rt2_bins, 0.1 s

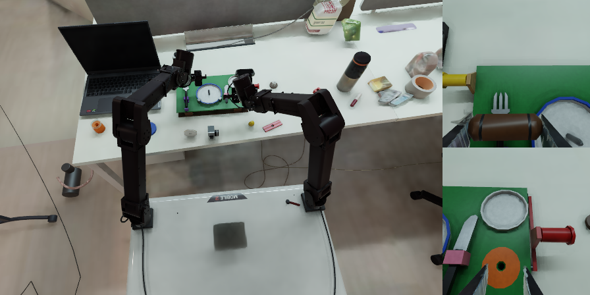R 466 -111 87, 77 -1 -64, -3 -100 -1, 33. L 544 120 108, 66 -3 -75, -3 -100 1, 64. Camera -198 31 886, 46 -3 -89, -10 -100 -2

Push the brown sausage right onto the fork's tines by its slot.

0 128 128 128 128 128 128 162 130 127 125 128 128 128 188
